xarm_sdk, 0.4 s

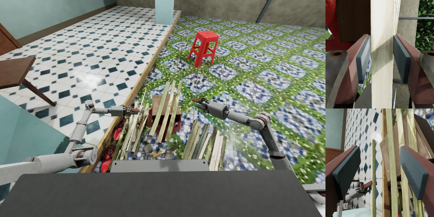R 567 -219 577, 74 54 -42, -13 -49 -86, 45. L 633 177 389, 15 -96 -25, 3 -25 97, 26. Base. Camera 117 0 1093, 61 -2 -79, -2 -100 2
right.set_servo_cartesian([566.9, -219.4, 576.6, -115.8, -17.0, -45.9])
right.set_gripper_position(493)
left.set_servo_cartesian([632.7, 177.1, 388.5, 104.6, -0.6, 8.6])
left.set_gripper_position(277)
base.move(0.0, 0.0, 0.0)

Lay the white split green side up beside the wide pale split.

right.set_servo_cartesian([567.0, -219.5, 576.5, -115.8, -17.0, -46.0])
right.set_gripper_position(498)
left.set_servo_cartesian([620.0, 128.3, 427.6, 88.8, 2.1, 4.3])
left.set_gripper_position(85)
